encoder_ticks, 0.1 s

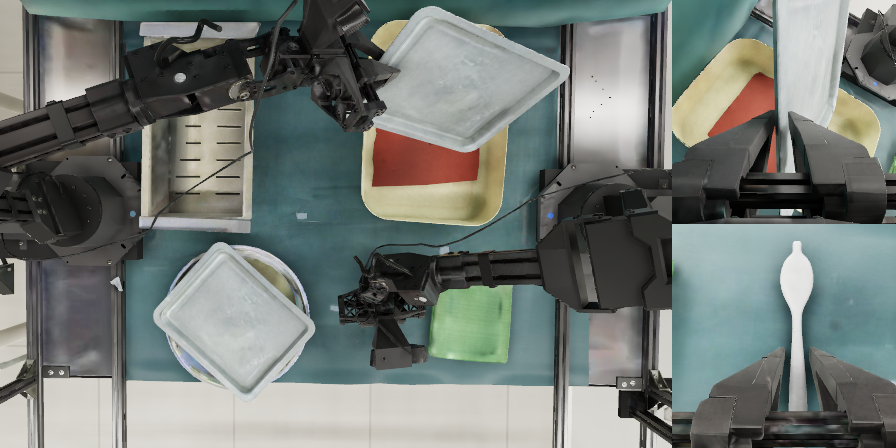R joints 12 28 17 49 51 -117, -206 -77 17, -58 -4 -81, -10 99 2, 18. L joints 22 6 3 -15 25 -1, 189 -61 296, 21 -81 -55, -87 -41 27, 7. Camera 3 -3 859, -2 1 -100, 2 -100 -1
2181,2366,2239,2605,2630,713,18,2297,2122,2083,1876,2332,2041,7

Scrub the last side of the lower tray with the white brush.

2182,2364,2238,2605,2629,716,20,2300,2119,2084,1869,2333,2046,0
